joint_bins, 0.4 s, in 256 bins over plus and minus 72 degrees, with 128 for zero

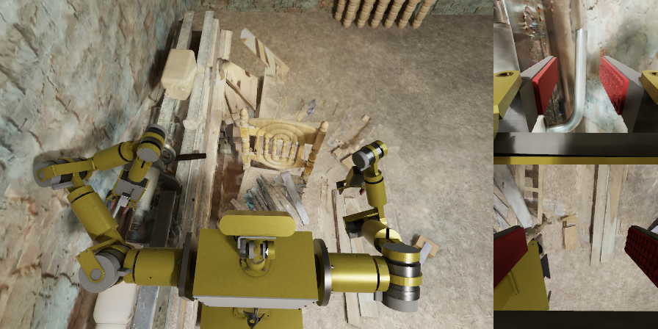R joints -58 84 -109 115 24 -143 -146, 410 -436 288, -1 -2 -100, -2 -100 2, 83. L joints -26 54 159 109 -137 -148 -88, 228 497 495, -15 54 -83, 12 84 52, 40. Camera -151 12 1445, 52 2 -86, 3 -100 -1

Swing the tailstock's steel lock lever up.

128 128 128 128 128 128 128 255 134 124 126 132 132 127 129 110
